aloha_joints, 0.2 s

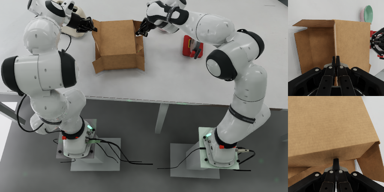R joints 35 23 1 -102 49 141 -87, 542 97 111, 1 63 -78, 100 -2 -1, 0. L joints 41 -18 -34 -138 -60 114 34, 496 331 174, 23 -65 -72, 5 -73 68, 4. Camera -313 19 1129, 41 2 -91, 6 -100 1
[0.715, -0.314, -0.587, -2.400, -1.054, 1.984, 0.598, 0.04, 0.609, 0.404, 0.014, -1.782, 0.863, 2.456, -1.519, 0.00]

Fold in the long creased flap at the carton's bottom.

[0.715, -0.315, -0.587, -2.400, -1.054, 1.984, 0.597, 0.00, 0.620, 0.421, 0.026, -1.774, 0.893, 2.494, -1.522, 0.00]
